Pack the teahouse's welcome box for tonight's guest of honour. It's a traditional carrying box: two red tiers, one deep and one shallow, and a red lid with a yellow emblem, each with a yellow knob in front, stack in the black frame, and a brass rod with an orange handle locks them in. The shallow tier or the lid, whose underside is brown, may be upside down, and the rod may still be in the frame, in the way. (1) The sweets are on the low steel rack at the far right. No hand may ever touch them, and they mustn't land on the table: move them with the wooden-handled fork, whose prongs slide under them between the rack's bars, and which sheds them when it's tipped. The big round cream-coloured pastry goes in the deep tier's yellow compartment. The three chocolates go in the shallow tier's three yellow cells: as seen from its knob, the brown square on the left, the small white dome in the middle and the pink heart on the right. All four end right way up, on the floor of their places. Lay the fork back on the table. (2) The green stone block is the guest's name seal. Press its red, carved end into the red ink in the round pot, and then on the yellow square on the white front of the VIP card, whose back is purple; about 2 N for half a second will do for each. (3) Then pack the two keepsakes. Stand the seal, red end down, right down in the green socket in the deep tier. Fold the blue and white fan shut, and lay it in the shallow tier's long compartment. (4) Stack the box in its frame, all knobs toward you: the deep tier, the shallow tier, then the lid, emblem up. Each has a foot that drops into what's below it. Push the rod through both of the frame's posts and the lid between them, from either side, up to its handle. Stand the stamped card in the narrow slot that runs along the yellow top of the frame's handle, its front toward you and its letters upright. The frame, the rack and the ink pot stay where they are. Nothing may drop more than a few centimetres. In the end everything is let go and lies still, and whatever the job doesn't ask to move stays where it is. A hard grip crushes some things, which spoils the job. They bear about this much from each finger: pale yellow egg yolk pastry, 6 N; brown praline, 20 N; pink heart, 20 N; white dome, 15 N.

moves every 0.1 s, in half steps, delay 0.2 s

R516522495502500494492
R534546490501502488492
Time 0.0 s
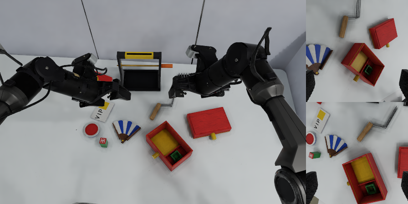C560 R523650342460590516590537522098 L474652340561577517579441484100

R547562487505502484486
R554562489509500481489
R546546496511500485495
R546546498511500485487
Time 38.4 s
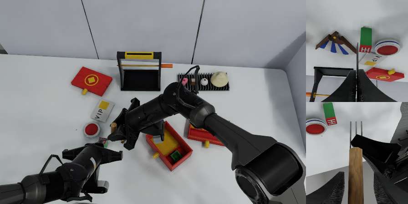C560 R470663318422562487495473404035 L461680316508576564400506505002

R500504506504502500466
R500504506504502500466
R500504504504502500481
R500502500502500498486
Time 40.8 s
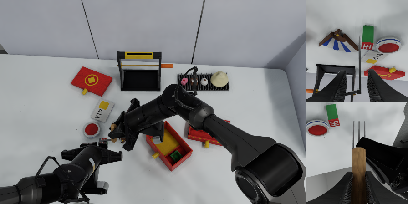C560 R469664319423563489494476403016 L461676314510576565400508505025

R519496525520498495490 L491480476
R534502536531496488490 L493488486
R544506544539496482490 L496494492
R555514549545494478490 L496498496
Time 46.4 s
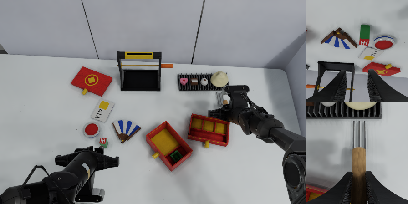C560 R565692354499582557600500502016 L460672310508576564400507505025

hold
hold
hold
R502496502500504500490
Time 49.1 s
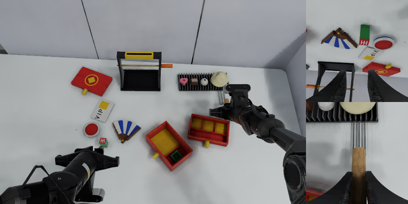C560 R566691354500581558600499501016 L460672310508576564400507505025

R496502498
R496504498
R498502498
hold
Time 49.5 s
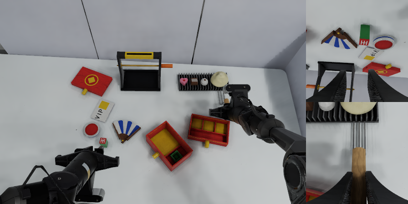C560 R565692354500581558600500501016 L460672310508576564400507505025

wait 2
R502502500
R502504502502502500490
R504504506
R507502510
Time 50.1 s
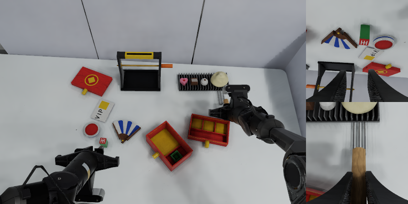C560 R565692354499581559600500501016 L460672310508576564400507505025

R507504510
R505504512
R505502514
R505502514
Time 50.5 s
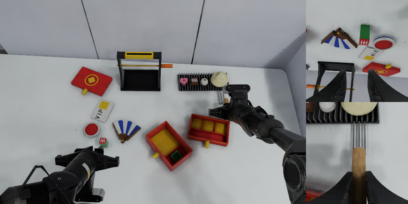C560 R565692355500580559600500501016 L460672310508576564400507505025

R505504510
R506504506
R506504504
R506504504
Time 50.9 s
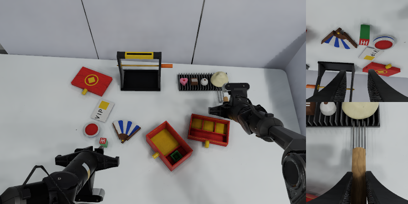C560 R565691356499580560600500502016 L460672310508576564400507505025

R506504502
R506504500
R504502500
hold
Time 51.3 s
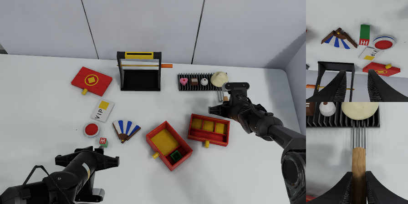C560 R565692357500580559600499501016 L460672310508576564400507505025

hold
hold
R501500510
R499500522
R498500532
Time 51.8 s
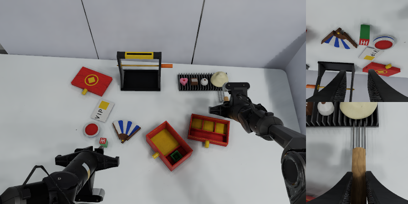C560 R566692358500581559600499501016 L460672310508576564400507505025

R496498538
R496498542
R494498544
R494500538502498500490
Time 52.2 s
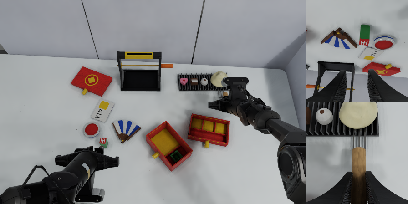C560 R565692364500581559600499501016 L460672310508576564400507505025

R494500532
R493500524
R495498518
R494498508
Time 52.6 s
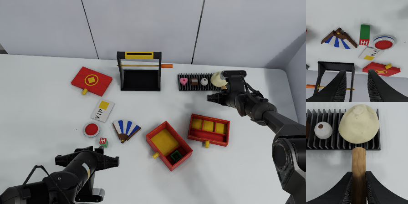C560 R565692370500580560600499501016 L460672310508576564400507505025

R494498502
R494492500
R494486500
R494476498
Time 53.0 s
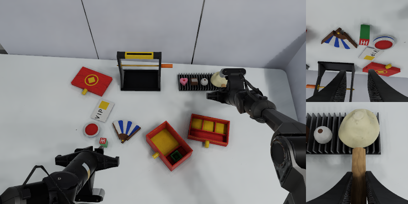C560 R565692370500580559600499501016 L460672310508576564400507505025

R494466496504498500490
R489452491508498500490
R485446483510496501490
R474448465508490502490
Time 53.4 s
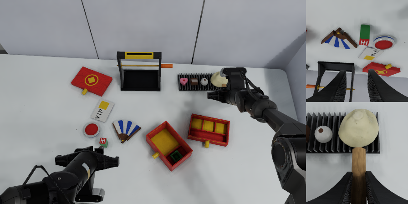C560 R565688370500580560600499501016 L460672310508576564400507505025

R464450454508486500490
R451456443506480500490
R443462437504478500490
R456472454504482500490
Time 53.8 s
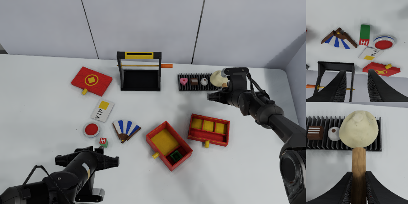C560 R562682363497579562600499507016 L460672310508576564400507505025

R453476452502482500490
R449478445502480500490
R455484450502482500490
R453486446500480498490
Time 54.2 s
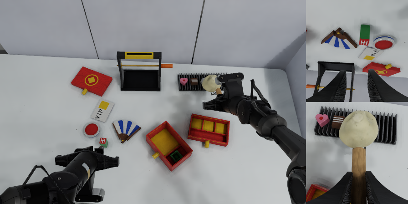C560 R554678355490578561599499517016 L460672310508576564400507505025

R449486439500480498490
R457488448500482500490
R455490444500482500490
R449492439500478500490
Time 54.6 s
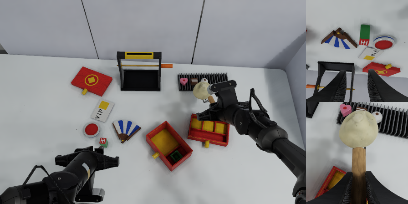C560 R547676346484579559596499528016 L460672310508576564400507505025

R455492446500482500490
R455494442500480498490
R451494437500480500490
R459496446500482500490
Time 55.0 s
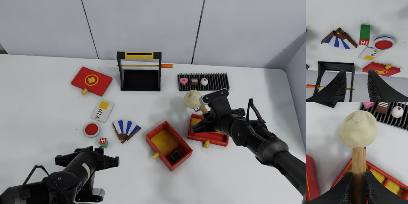C560 R540675338478579557593499537016 L460672310508576564400507505025

R457498442498482500490
R451500437498480500490
R457500446500484500490
R461504448500484500490
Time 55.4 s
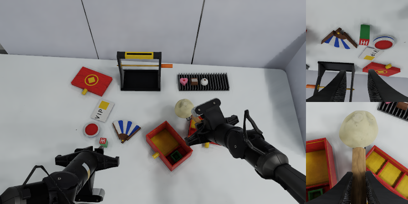C560 R533675328472580554588499547016 L460672310508576564400507505025

R463504450500484498490
R463502452500484498490
R474500465502490500490
R480502471502492500490
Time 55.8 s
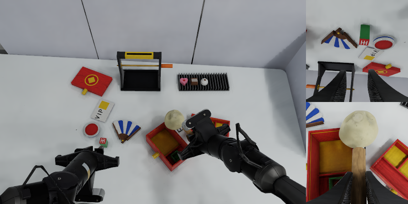C560 R527676320468581550584499555016 L460672310508576564400507505025

R483504473502492500490
R481502477502492502490
R483500481502492502490
R485498483504494502490
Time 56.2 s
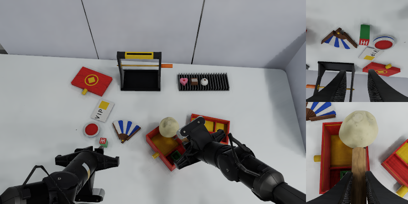C560 R524677316467581547581499558016 L460672310508576564400507505025

R487496489504496502490
R487496489504496502490
R487498489504496502490
R487500487504494502490
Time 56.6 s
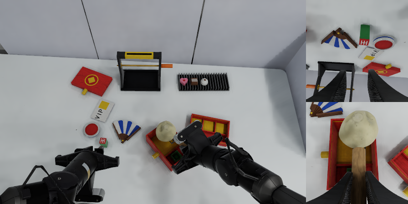C560 R522677314465581546580500560016 L460672310508576564400507505025

R491498490
R494496494
R496494498
R496494498
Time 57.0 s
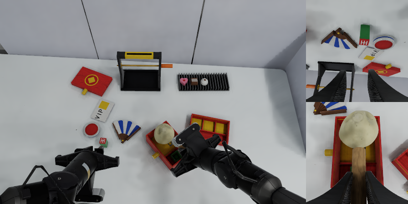C560 R521678312465582546579499562016 L460672310508576564400507505025

R496494498
R496494498
R496496498
hold
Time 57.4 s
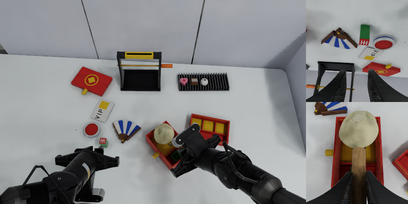C560 R521677312464581546578499562016 L460672310508576564400507505025

hold
hold
hold
R500508498496502498490
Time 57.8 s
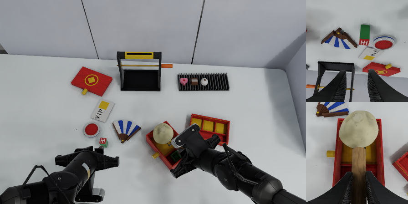C560 R521677312463580547578499563016 L460672310508576564400507505025

R502516498494502496490
R502528498490502495490
R502540498487500491490
R498542502485500489490
R496540506483500487490
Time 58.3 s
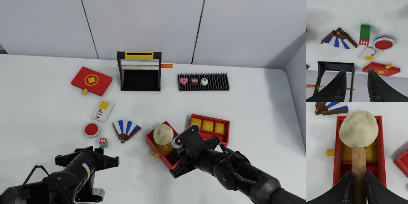C560 R521681312466583544579500561016 L460672310508576564400507505025

R495530510481500485490
R494522508481498483490
R494512508479498483490
R494504508477498481490
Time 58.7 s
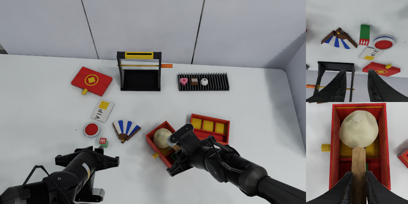C560 R520685313471588537579500561016 L460672310508576564400507505025

R496500506477500481490
R498496504477500481490
R500496502479500481490
R502494502479500481490
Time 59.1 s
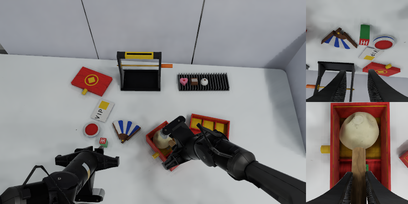C560 R518684315478594527579501561016 L460672310508576564400507505025

R504494500479500483490
R506494498481500483490
R512496491483500485490
R513498487485500487490
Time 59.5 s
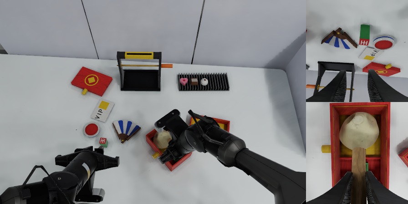C560 R517682316485597518579500561016 L460672310508576564400507505025

R519500481487500489490
R523500479489500491490
R525500477491500490490
R527498475492500492490
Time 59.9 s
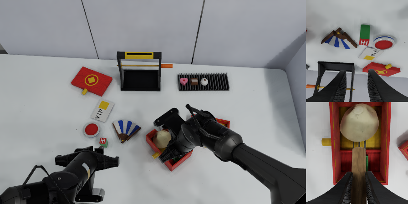C560 R519681313490599512579501561016 L460672310508576564400507505025

R529496472494500492490
R529494472494498492490
R525484477496500494490
R523478479496500496490
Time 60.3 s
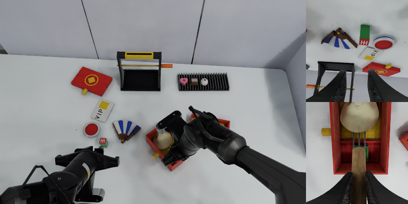C560 R521680310491599511579500561016 L460672310508576564400507505025

R523470479502500502490
R523468477506498504490
R521470479510500507490
R521474481513500509490
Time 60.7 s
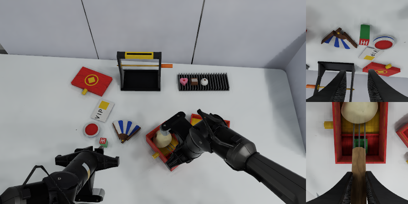C560 R524675308489598514579500561016 L460672310508576564400507505025

R517482485513500509490
R513488489510500507490
R510496493504500504490
R506500498
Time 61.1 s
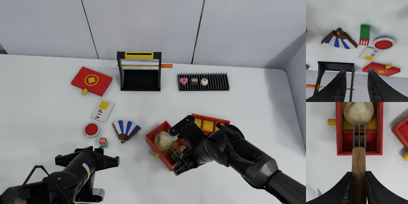C560 R526671305484596521579500561016 L460672310508576564400507505025

R504502500
R504502500
R504502500
R504502500
R504502498
R504502498
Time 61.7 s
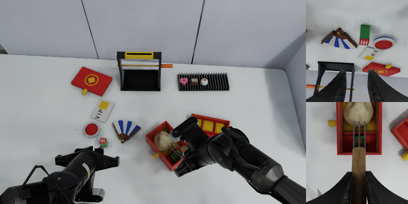C560 R526670305483596522579500561016 L460672310508576564400507505025

hold
hold
hold
hold
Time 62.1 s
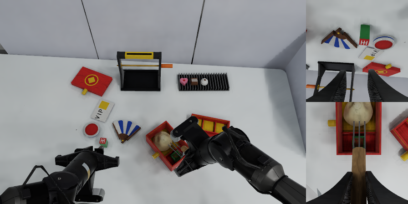C560 R527670305483596522579500561016 L460672310508576564400507505025

R507500520506506498490
R512498541514514495490
R519498565524524495490
R525496585530530492490
R529496595532532494490
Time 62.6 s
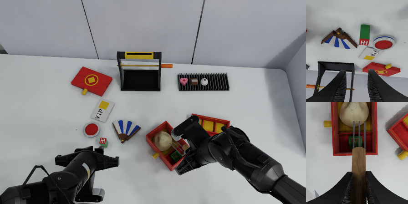C560 R529671308486595527582496557016 L460672310508576564400507505025

R531498596534532496490
R522498577526524499490
R520502575526524501490
R524508579526524501490
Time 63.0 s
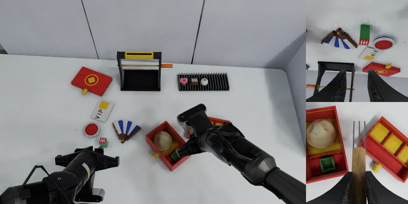C560 R534672322496590543590485540016 L460672310508576564400507505025

R520508575524522503490
R518516575522520507490
R516526579523520511490
R512526571521518511490
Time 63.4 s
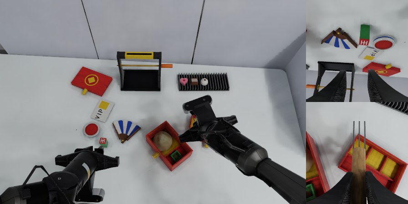C560 R538674332503585553595481526016 L460672310508576564400507505025

R505538566515520515490
R501548560511520519490
R499542550507516518490
R494540540505514520490
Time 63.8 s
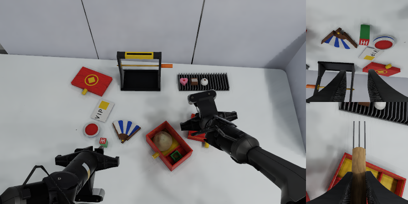C560 R541681343505581559598486512016 L460672310508576564400507505025

R490538533503512520490
R489530525501510516490
R489524519501508514490
R491518515499506510490
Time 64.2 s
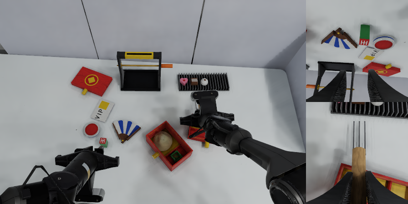C560 R541689347502581559600496503016 L460672310508576564400507505025

R491512519500504508490
R493506522
R493502520
R493500520
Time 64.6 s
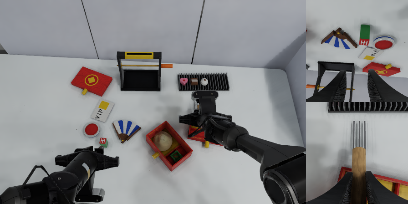C560 R541692349501581558600498500016 L460672310508576564400507505025

R493502520
R493502522
R493500518
R495500516
